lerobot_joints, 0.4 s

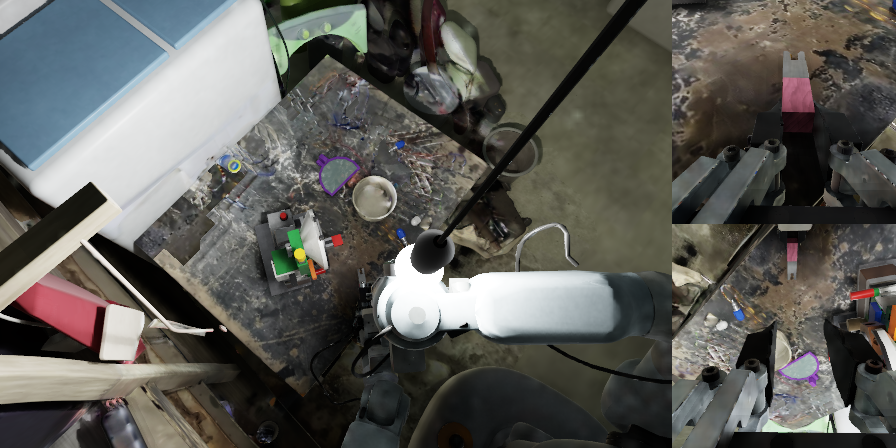R joints -82 -78 65 83 51 4 -81, 492 -149 309, 17 -20 -96, 79 61 1, 29. L joints 139 73 -83 -104 -107 -10 -26, 520 -178 20, 54 -67 -50, -78 -63 1, 17. Camera 483 17 1099, 17 -28 -94, -85 -53 0
{"right_j1.pos": -81.7, "right_j2.pos": -78.2, "right_j3.pos": 64.9, "right_j4.pos": 83.2, "right_j5.pos": 51.0, "right_j6.pos": 3.8, "right_j7.pos": -81.2, "right_grip.pos": 32, "left_j1.pos": 138.8, "left_j2.pos": 72.8, "left_j3.pos": -82.8, "left_j4.pos": -104.0, "left_j5.pos": -107.2, "left_j6.pos": -10.2, "left_j7.pos": -26.4, "left_grip.pos": 19}

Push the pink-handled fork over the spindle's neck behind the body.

{"right_j1.pos": -81.7, "right_j2.pos": -78.2, "right_j3.pos": 64.9, "right_j4.pos": 83.2, "right_j5.pos": 51.0, "right_j6.pos": 3.8, "right_j7.pos": -81.2, "right_grip.pos": 32, "left_j1.pos": 135.9, "left_j2.pos": 71.6, "left_j3.pos": -84.5, "left_j4.pos": -105.9, "left_j5.pos": -109.2, "left_j6.pos": -8.1, "left_j7.pos": -26.2, "left_grip.pos": 0}
